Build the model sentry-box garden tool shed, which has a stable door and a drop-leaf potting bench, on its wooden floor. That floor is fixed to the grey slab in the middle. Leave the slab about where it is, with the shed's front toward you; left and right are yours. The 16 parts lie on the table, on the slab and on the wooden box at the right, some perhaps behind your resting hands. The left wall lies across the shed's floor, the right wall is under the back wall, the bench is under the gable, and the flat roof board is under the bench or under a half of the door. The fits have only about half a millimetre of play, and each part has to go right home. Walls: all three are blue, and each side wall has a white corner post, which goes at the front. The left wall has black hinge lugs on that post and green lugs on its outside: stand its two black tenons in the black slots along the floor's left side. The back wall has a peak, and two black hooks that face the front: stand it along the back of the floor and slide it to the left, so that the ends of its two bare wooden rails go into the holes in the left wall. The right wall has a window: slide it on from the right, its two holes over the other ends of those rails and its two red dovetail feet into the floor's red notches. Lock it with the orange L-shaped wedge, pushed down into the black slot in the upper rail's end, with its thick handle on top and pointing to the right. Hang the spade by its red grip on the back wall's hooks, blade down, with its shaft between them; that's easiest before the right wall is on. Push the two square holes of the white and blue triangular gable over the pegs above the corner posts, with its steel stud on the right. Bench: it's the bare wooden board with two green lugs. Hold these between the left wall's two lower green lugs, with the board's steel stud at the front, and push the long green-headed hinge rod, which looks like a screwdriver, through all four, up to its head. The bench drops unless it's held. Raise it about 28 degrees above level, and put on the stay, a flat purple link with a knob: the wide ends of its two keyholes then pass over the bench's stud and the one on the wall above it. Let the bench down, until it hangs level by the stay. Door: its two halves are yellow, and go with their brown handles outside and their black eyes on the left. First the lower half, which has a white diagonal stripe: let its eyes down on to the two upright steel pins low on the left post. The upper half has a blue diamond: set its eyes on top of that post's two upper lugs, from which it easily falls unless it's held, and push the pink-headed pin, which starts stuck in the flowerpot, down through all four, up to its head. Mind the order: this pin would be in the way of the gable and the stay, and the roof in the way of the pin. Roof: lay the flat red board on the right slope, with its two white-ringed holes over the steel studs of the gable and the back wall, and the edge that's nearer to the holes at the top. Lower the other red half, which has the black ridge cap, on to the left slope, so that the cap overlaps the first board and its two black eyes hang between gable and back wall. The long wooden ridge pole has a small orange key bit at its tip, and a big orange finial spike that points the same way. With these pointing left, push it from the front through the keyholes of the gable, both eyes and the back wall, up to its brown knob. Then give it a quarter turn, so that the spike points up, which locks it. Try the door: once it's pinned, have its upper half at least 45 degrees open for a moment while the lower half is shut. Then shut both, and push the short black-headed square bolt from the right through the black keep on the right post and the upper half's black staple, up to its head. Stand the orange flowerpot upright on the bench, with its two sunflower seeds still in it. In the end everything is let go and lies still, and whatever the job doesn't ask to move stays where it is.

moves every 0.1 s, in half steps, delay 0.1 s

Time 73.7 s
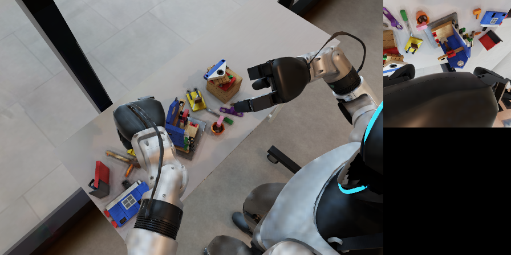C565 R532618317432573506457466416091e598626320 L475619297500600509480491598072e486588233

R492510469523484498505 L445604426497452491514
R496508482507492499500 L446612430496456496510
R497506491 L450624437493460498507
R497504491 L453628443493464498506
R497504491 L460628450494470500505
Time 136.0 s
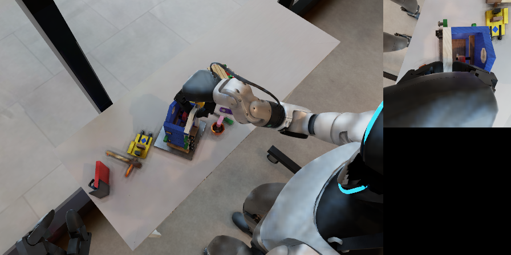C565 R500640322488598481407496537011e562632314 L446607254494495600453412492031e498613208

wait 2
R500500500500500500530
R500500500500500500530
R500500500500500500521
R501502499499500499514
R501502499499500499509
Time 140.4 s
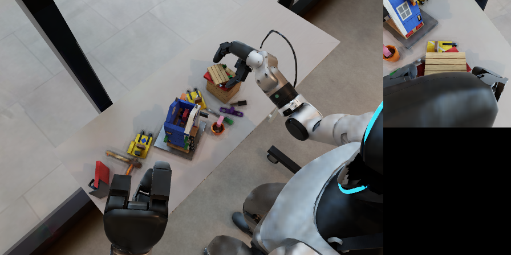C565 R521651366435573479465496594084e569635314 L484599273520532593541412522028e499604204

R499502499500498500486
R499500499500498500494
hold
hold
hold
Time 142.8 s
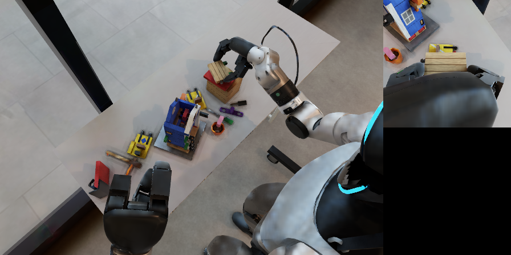C565 R521647366435573478464496593066e569634315 L484599273520532593541412522028e499605204

hold
R499490496 L508500511
R496480490500496503490 L518502524
R488454462501482510490 L540502553
R480434436500468517490 L555506577497502497500
R471418403498454524490 L564506589
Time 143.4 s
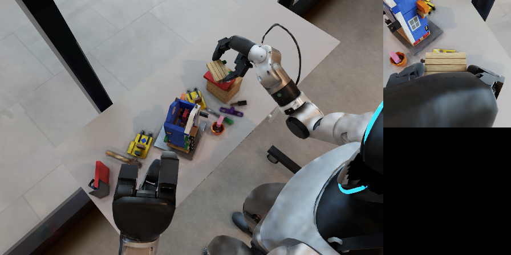C565 R519642362434571475459494591066e569634315 L488599279520531593541411521028e498608207

R465408383498444530490 L566512589494500500500
R464406371498438532490 L553514569494500500500
R463406366498436532490 L539514549493498501500
R463408366497436531490 L521512524494500503500
R461404368497436531490 L513506510
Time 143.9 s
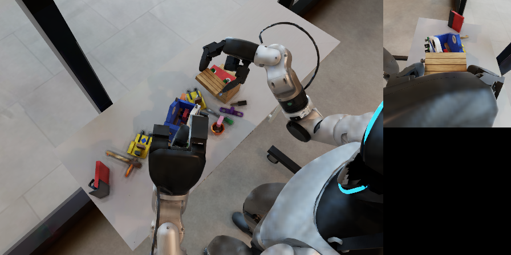C565 R512621337436556447428481567066e568635314 L498599294521532592539411522028e495617217

R464410373497440531490 L508504503
R468418378495442530490 L507502502
R476440406495454521490 L507502502
R483458433497466514490 L507502502
R491482464496482504490 L506500500
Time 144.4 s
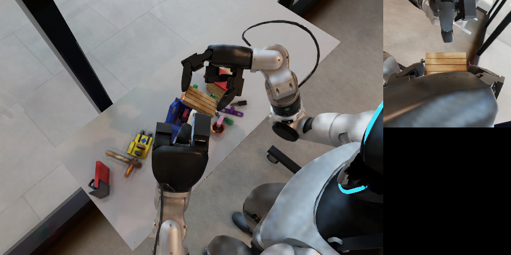C565 R505602313451543424414462534066e558631312 L499600295521533592540411523028e494618218

R496496482497490500490 L504500501
R499502493496496499490
R499502496
hold
hold
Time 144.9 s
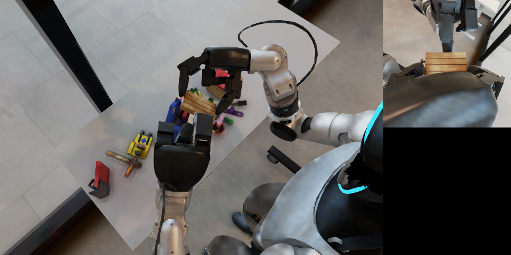C565 R504600310454542422413461530066e556630312 L500600295521533592540411523028e494618218

hold
hold
hold
hold
hold
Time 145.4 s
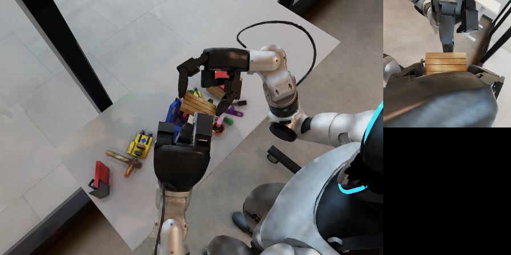C565 R504601309455542421412462529066e556630312 L500600295521533592540411523028e494618219

L500502506
L501506513
L501510524
L501516533
L501516530
L501516524
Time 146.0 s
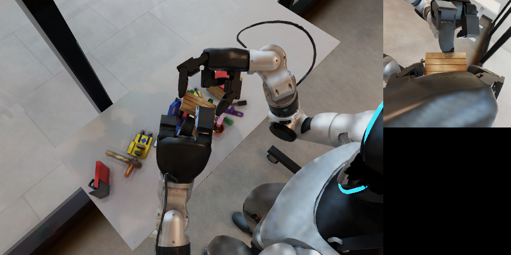C565 R504600310455541421413462530066e556630312 L500601299522532592541411521028e494620223

L500510514497498500487
L498504507499498501487
L499502501499498501490
hold
hold
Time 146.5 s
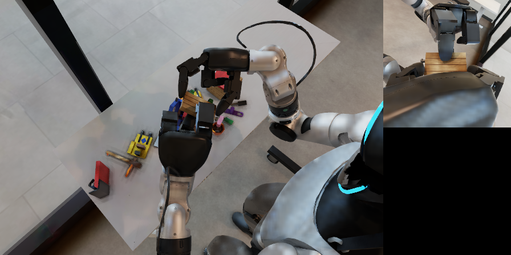C565 R504601310455541421413462530066e556630312 L500603302520533592541412523017e494621225

hold
hold
L500500500500502500486
L500500500500500500486
L500500500500500500494
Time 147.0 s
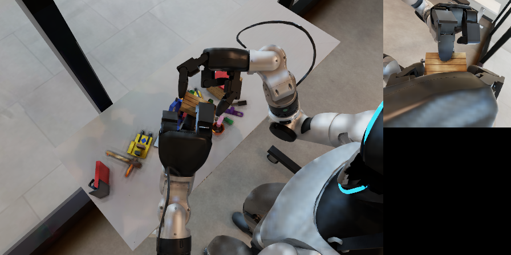C565 R504601309455541421412462530066e556630312 L501602302520533592541412523010e494621225

L500500500500500500494
L500500500500500500494
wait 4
R500500500500500500532
R500500500500500500532
R500500500500500500524
R500500500500500500515
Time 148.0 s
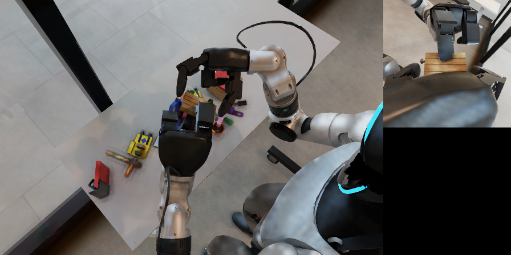C565 R504601310455541421413462530076e556630312 L501603302521533592541412523010e494621225

R500500500500500500510
R500500500500500500507
R500500500500500500506
R500500500500500500505
hold
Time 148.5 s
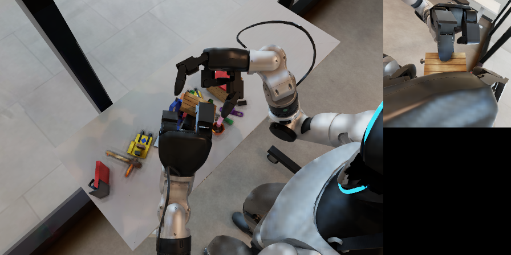C565 R504601310455541421413462530087e556630312 L501603302520533592541412523010e494621225

R506496506
R508490511
R515480521504502499500
R521474527506506500500
R526488530521522499500 L487510490494500497495
R529504527535536499500 L476518481489500497495
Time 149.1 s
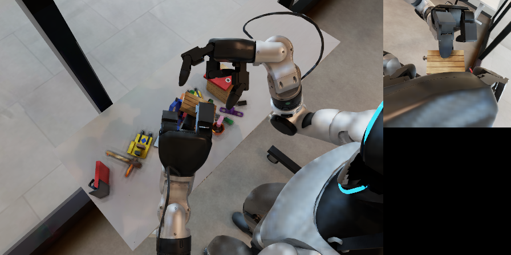C565 R507598314453544424413461531088e558628315 L500603302520534592541412523010e494620224

R531528523562550498491 L454542470478498491495
R531544520576558498491 L441560462470498490495
R532558519591552499480 L438582465465498487495
R534560518599544499483 L441592468462498487495
R534566518603526495476 L452606479461498485495
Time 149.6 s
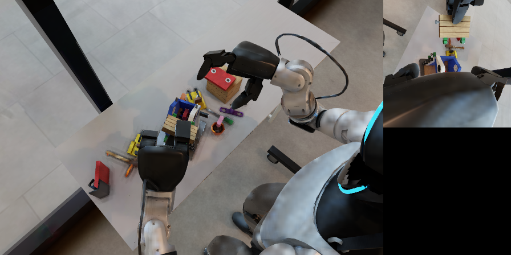C565 R514608318436573476425446538076e571632318 L490615295521551583537417542010e493616219

R532566519608512493483 L458614485461498485495
R531570518602492488479 L469614497463498488495
R529572516596480485485 L476612501465498489495
R527578516584466480483 L487602507469498491495
R527580516573458477490 L493590510473498492495
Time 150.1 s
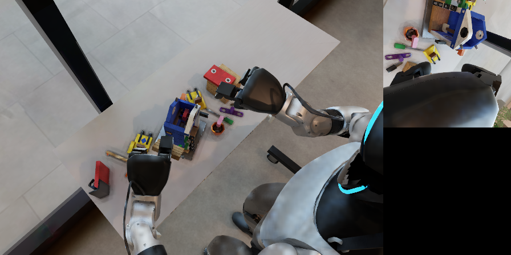C565 R522627321443574535419441493045e596632315 L483638295525570567529428564010e493618223

R525582517557452473490 L497562511482498495495
R527584519547450468494 L498542510487498498495
R528586517536448465500 L499520504494498500495
R531590520529448461500 L500508503
R528588520516448459500
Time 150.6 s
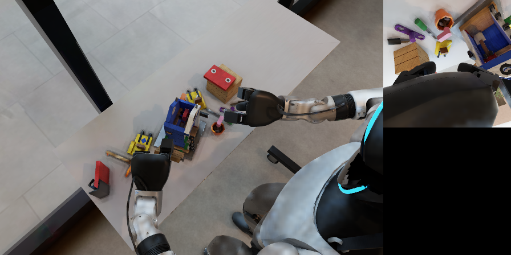C565 R528646325443570542423472443034e605620319 L482649296527576559526435571010e494621228

R529592519506450455500
R528584517501456458500
R528574517499464462500
R525558515496474470500
R522548515495480474500
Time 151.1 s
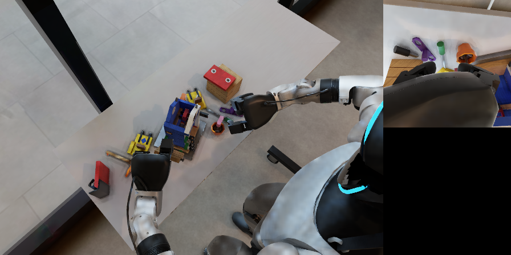C565 R533663328452584527444494417034e599617325 L482649296526576559526435572010e494622228

R514526512497490486500
R510514510500498492500
R506500509
R503498509
R501496510
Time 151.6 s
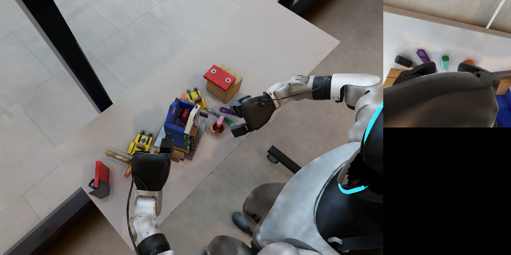C565 R535668328458588521450497413034e596618326 L482649297526576559526435572010e494622228

R501496510
R501496507
R500496506
R500498503
hold
hold
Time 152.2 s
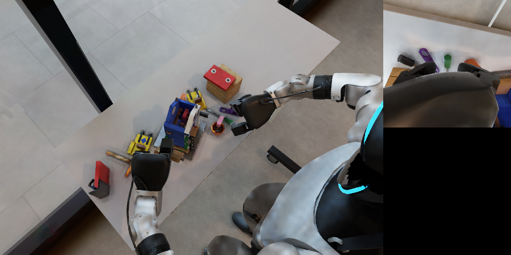C565 R536668329458588523449498414034e596618326 L482649297526576559526435572010e494622228

hold
R494510503
R491520506
R488532511
R486538511
R490530510
R496522510
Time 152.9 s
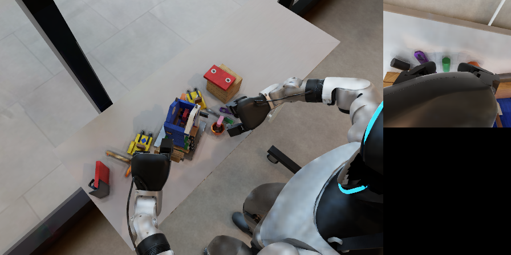C565 R533672330458588522449497414034e592621325 L482649297526576559526435572010e494622228

R496516507
R496512504500500500486
R499510501500500500486
R499506499500498500487
R497504497500498500493
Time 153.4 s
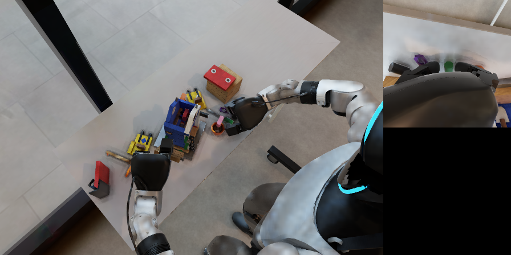C565 R532675332458588523448497415022e590623325 L482649297527576559526435571010e494622228

R499504496
R497504494
R497502494
R499502496
R499502496500498500485
R499502496500498500485
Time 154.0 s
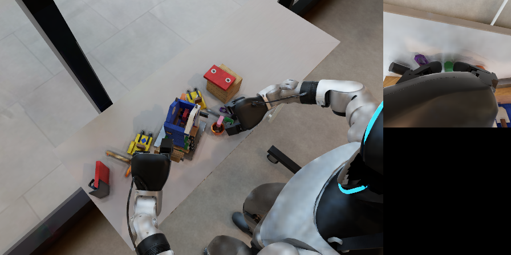C565 R532675332458588523448497415015e590623325 L482649297527576559526435571010e494622228

R499502499500498500492
R499502499500498500492
R500502497500500500492
R499496499
R499490499
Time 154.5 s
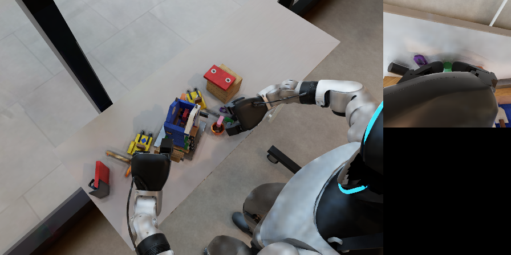C565 R532676332458588522449497414012e590623325 L482649297527576559526435571010e494622228

R500478497
R500468500
R500472503
R497484500
R499492501
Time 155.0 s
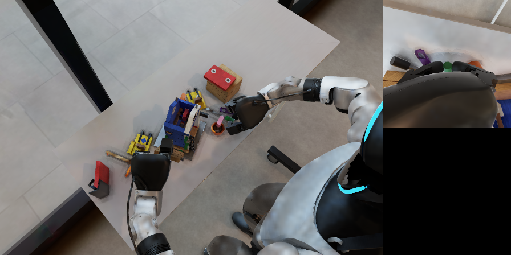C565 R532672331458588522449498414012e591621326 L482649297527576559526435571010e494622228

R499494504
R500496506
R501496504
R500496503
hold
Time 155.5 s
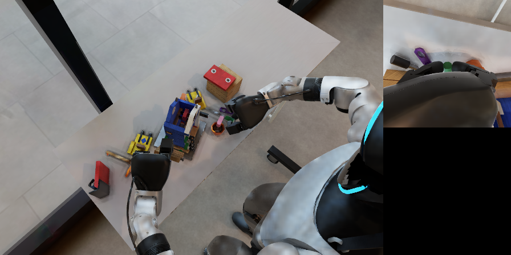C565 R532671331458588522449498414012e591621326 L482649297527576559526435571010e494622228

hold
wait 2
L501500504499502501495
L501500507500504503495
L504504510
L504506510
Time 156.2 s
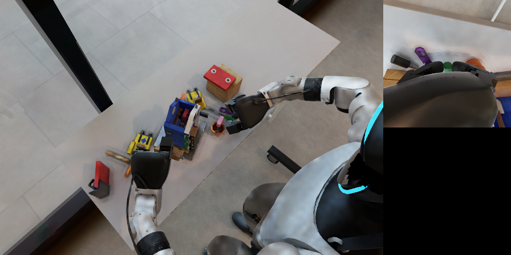C565 R532671331458588522449497414012e592621326 L482648298526576560527435571010e493621229

L505506511
L505506511
L505506511
L504506513
L501506507
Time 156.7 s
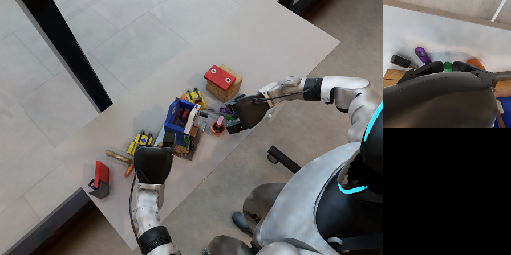C565 R532671331458588522449497414012e592621326 L484649301527575560527434570010e494622231

L501504501
L500504497
hold
L500504497
L500504497
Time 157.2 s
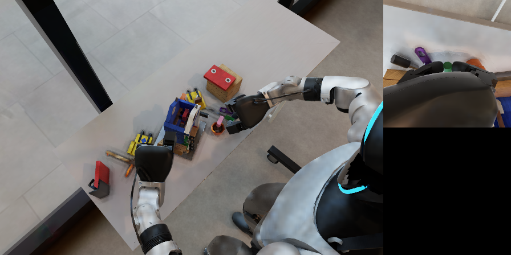C565 R532671331458588522449497414012e592621326 L484649301527576560528435571010e494623232

hold
hold
hold
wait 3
R504494501
R507486502500500497492
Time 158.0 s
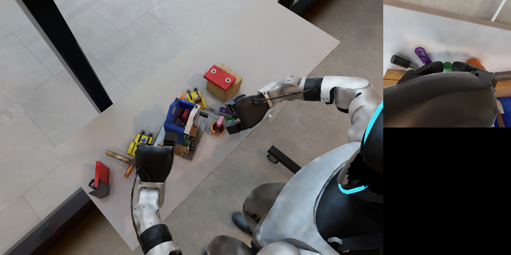C565 R532671331458588522449497414012e592620326 L484649301527576559528435571010e494623232

R525470500503498494492
R538458496503494492492
R547446482507490490492
R547442468510488490492
R543444453517486486492
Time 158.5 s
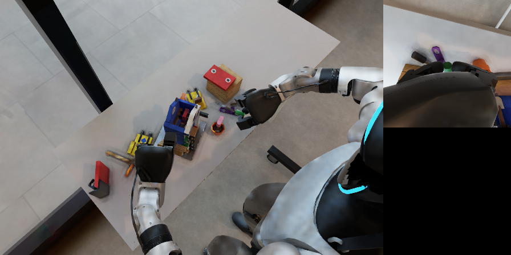C565 R541663332463589526451505413012e599612327 L484649301527576559528435571010e494623232

R531444440521484488492
R503458419524482491492
R483468408526482492492
R459488403524486496492
R448502409523490498492
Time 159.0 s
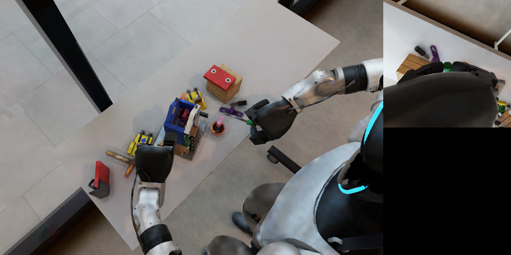C565 R544654317467587538462525411012e603604326 L484649301527576559528435571010e494623232

R445514420521492499492
R447518428520494498492
R453522437517494497492
R453522445517496497492
R461524463514498497492
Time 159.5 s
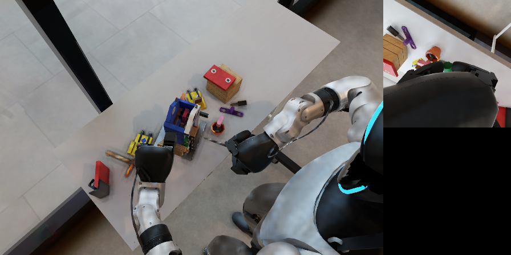C565 R530655300463581546466535413012e591621326 L484649301527576559528435571010e494623232

R465520475513500499492
R475516485510500499492
R478512488507498499492
R485508493
R489504494
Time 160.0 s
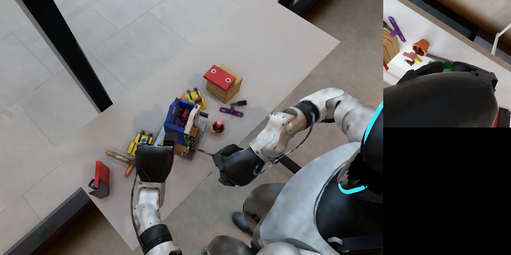C565 R523658295464578551466540415012e581628323 L484649301527576559528435571010e494623232

R494502497
R497502497
R499502496
R499500496
R499500496
hold
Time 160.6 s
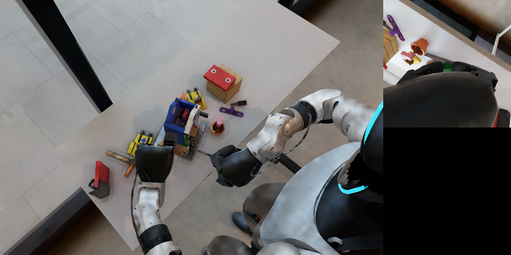C565 R522659295464578551466540415012e580628323 L484649301527576559528435571010e494623232

hold
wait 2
R497498500 L500500500499502501495
R496498501 L499500501497504500495
R491500503 L499502501
R487500504
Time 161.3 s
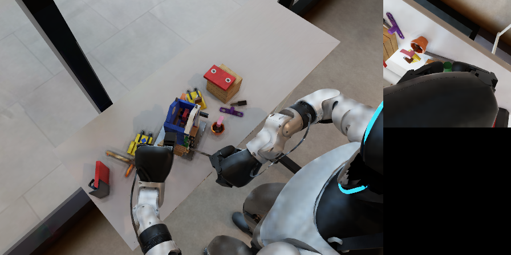C565 R522659294463577552467541415012e579628323 L484650301527577558529436571010e493622232

R490500504
R493500504 L503496503
R493500504 L503498503
R490500504 L501498501
R490500504
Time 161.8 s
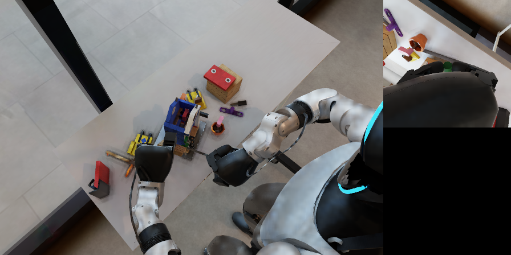C565 R520659295463577552467541415012e577628323 L484650301527577557529436571010e493622232

R489498505
R486498508
R487498507
R487498507
R484498507
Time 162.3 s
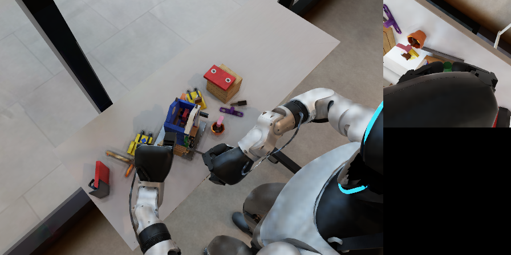C565 R517659296463577552467542415012e575627323 L484650301527577557529436571010e493622232

R484498507
R486498508
R484498507
R486498508
R486498508
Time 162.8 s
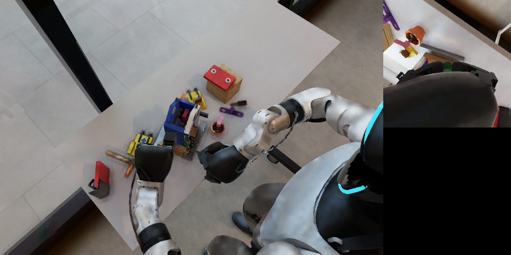C565 R515659297463577552468542415012e573627323 L484650301527577558529436571010e493622232

R484496507
R486498508
R486498508
R484498507
R486498508
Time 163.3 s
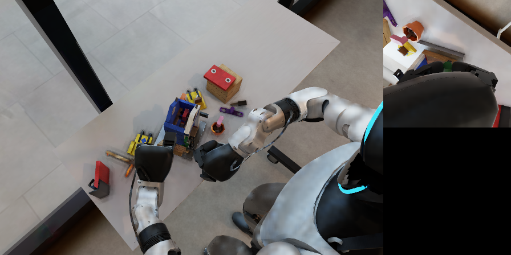C565 R512659298463577552468541415012e570627323 L484650301527577558529436571010e493622232

R484498510
R483496508
R484496510
R486496508
R483496508
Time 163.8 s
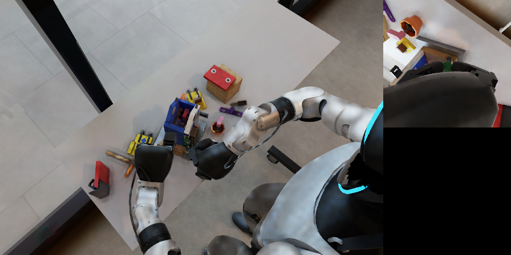C565 R509659299464577552468542415012e568626323 L484650301527577558529436571010e493622232

R486496508
R484498510
R483496508
R484496510
R500500500500500500492
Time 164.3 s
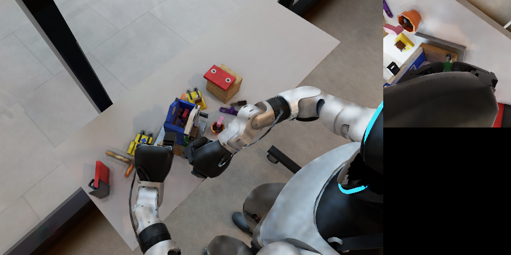C565 R506659300464578552468542415012e566625323 L484650301527577558529436571010e493622232

R500500500
hold
hold
hold
R500500500
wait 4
R497498503500504500492
R493496504
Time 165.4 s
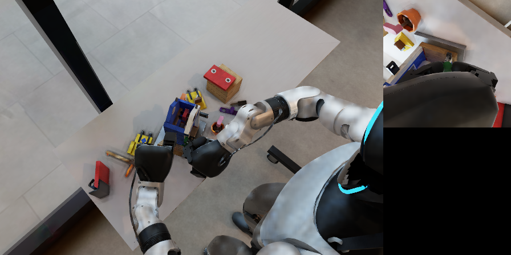C565 R506659300464577552468542415012e566625322 L484650301528577558529436571010e493622232

R494496503
R497498503
R497498503
R497496503
R499498501
R499498501
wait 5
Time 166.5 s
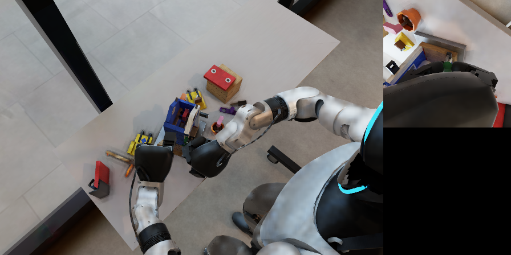C565 R505659300465578552467542415012e565625322 L484650301527577558529436571010e493622232

R499498501499502501530
R499498501499502501530
R500498500500500500522
R503502497501498499514
R503502497501498499510
R503502497500498500507
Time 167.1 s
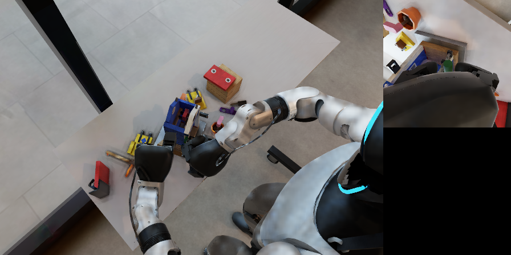C565 R505659301464577553465541416029e565625322 L484650301527577557529437571010e493622232

R503502497500498500506
R501502499500500500505
R501502501501500499505
L500498503501500499526
L501494504503500500526
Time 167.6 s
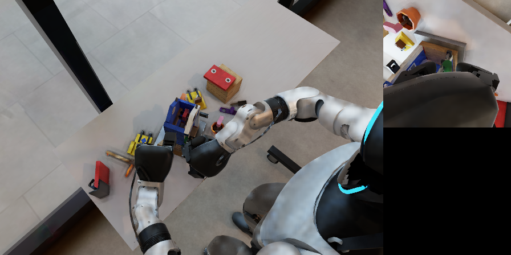C565 R505659300464577552466541415031e565625322 L484650301527577557529436571010e493622232

L494496503500486497518
L489496503497474497512
L477502500493454496509
L468504498490442496507
L466506497489442497506
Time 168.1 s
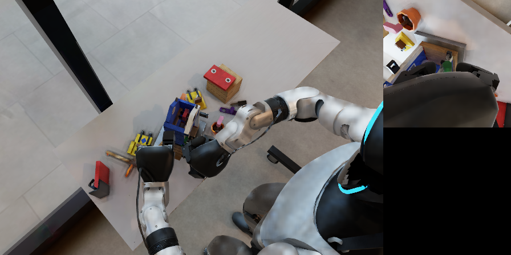C565 R505659300464577552466542416032e565625322 L483651301520578559515438577023e495625229

L470502501490448498505
L480500500494468500500
L489498500499486501500
L493498498
hold
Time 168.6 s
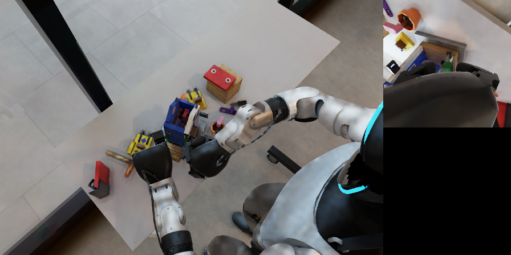C565 R505659300465577552466542416032e565625322 L479652301507581558491443581025e499628227

hold
hold
hold
hold
hold
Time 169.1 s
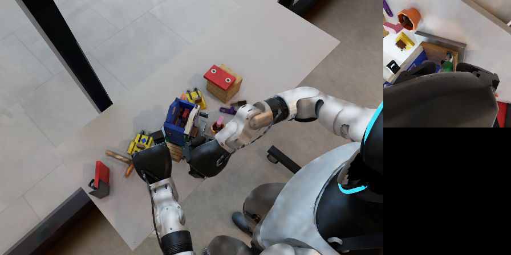C565 R505659300465577552466542416032e565625322 L479652301506581558492442581025e499628227

hold
R500494494
R500486492
R503472483
R503458477
